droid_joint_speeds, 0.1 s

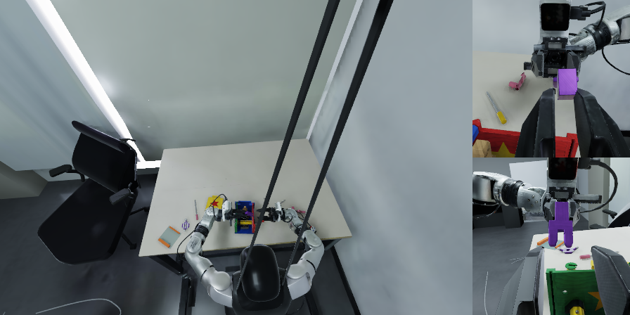R joints -58 -52 70 29 96 -25 74, 310 -55 180, 6 98 19, 100 -4 -7, 29. L joints -76 54 -79 28 -91 -12 -70, 313 15 197, -7 -100 0, -99 7 10, 11. Camera -77 75 1094, 65 -4 -76, -9 -100 -2

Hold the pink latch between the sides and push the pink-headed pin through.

[-0.14, -0.18, -0.39, 0.33, -0.84, 0.04, 0.15, 0.65, -0.56, 0.23, -0.26, 0.41, 0.59, 0.26, -0.51, 1.00]
